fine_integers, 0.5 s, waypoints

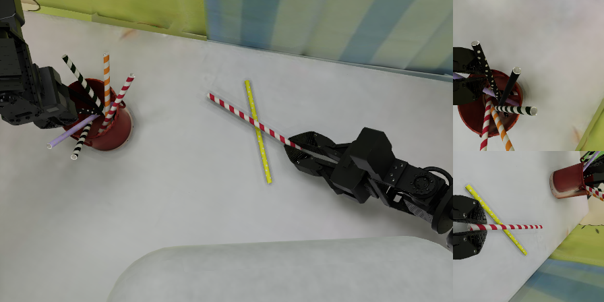R 345 -39 43, 27 75 -60, 93 -36 -2, 8. L 290 337 105, 0 0 -100, 47 -88 0, 2. Camera 157 37 887, 18 4 -98, 22 -98 0
34464,-3893,4254,-20050,-13684,-9794,772,29028,33728,10487,-30432,-7686,-38,193

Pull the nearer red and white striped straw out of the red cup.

34116,-4624,1683,-19880,-13870,-9822,525,28776,33783,10366,-30428,-7678,48,1642
